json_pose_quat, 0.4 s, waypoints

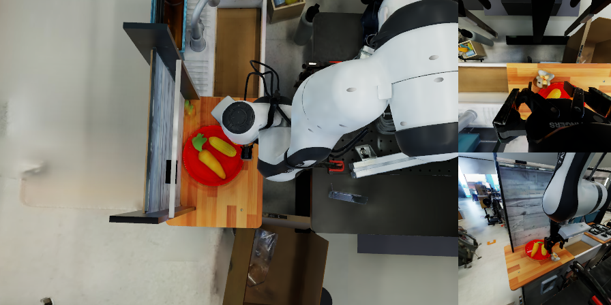R 501 71 71, -10 -2 -99, -7 100 -1, 79. Camera 547 225 1275, 1 -9 -100, -100 -7 0
{"arm": {"position": [0.501, 0.071, 0.071], "rotation": [0.052, 0.036, -0.998, 0.006], "gripper": 0.079}}

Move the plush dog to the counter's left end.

{"arm": {"position": [0.500, 0.067, 0.075], "rotation": [0.061, 0.057, -0.996, -0.004]}}
